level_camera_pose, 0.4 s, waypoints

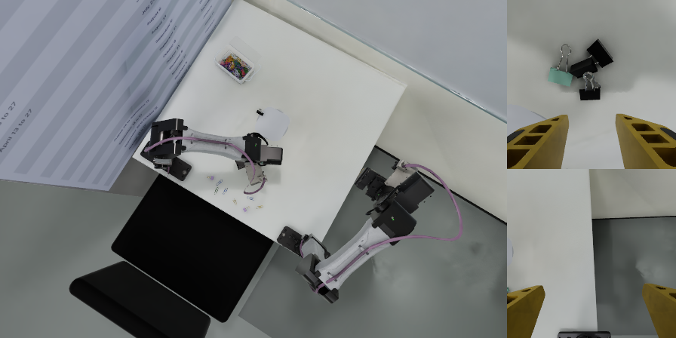R 375 908 73, 24 88 41, 85 1 -53, 94. L -15 1143 191, -4 99 10, -93 -1 -36, 45. Camera 1213, 0 99 13, 100 0 0
R594727268524588541585501447094 L496786298496599510407499464045

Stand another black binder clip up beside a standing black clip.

L498792298498599510407502463044
